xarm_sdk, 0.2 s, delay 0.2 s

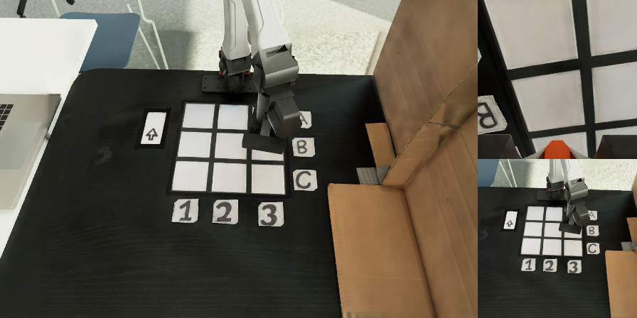R 186 98 48, -4 2 -100, -18 -98 -1, 26. Camera 679 21 699, -51 0 -86, -2 100 1
arm.set_servo_cartesian([186.0, 98.1, 48.4, -179.5, 2.3, -10.6])
arm.set_gripper_position(294)

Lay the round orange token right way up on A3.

arm.set_servo_cartesian([166.3, 101.3, 51.9, -179.7, -20.9, -8.1])
arm.set_gripper_position(0)
